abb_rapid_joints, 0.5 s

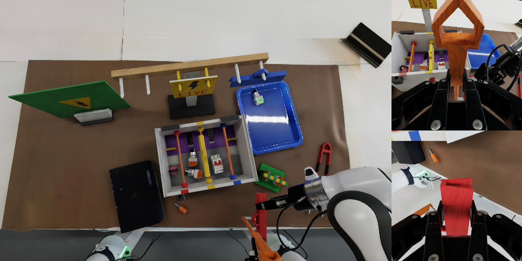R joints -9 -29 8 -148 42 91 -21, 282 -234 199, -34 64 -69, -3 -74 -67, 37. L joints 10 -49 -74 -109 2 123 -71, 236 -152 380, 81 -3 -58, 2 -100 8, 20. Camera 454 18 866, 15 -2 -99, 0 -100 2
T_ROB_R: MoveAbsJ [-8.7,-28.9,8.3,-148.2,42.5,91.0,-20.6], vmax, fine, tool0;
T_ROB_R: g_MoveTo 37.1;
T_ROB_L: MoveAbsJ [10.0,-48.9,-74.1,-109.0,1.7,123.3,-71.3], vmax, fine, tool0;
T_ROB_L: g_MoveTo 20.2;

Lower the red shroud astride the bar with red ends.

T_ROB_R: MoveAbsJ [-8.5,-24.9,6.0,-150.2,47.7,90.9,-29.3], vmax, fine, tool0;
T_ROB_R: g_MoveTo 0.0;
T_ROB_L: g_MoveTo 0.3;
